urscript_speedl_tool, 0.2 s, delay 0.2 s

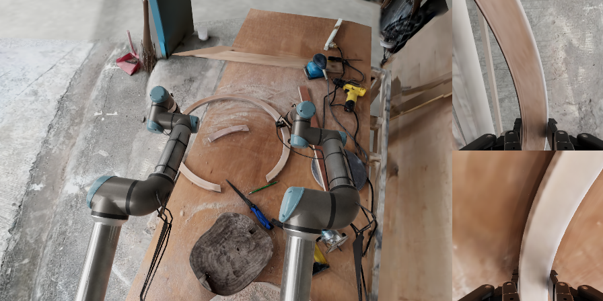R 300 1136 877, -12 90 42, -96 0 -27, 37. L -246 1130 911, 13 94 31, -92 0 39, 33. Camera 1151, 0 84 54, 100 0 0

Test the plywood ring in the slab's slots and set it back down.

speedl(in_tool([0.000, 0.000, 0.000, 0.00, 0.00, 0.00]), a=5) # right
rq_move(255) # right
speedl(in_tool([-0.006, -0.003, -0.011, 0.00, -0.02, 0.00]), a=5) # left
rq_move(255) # left
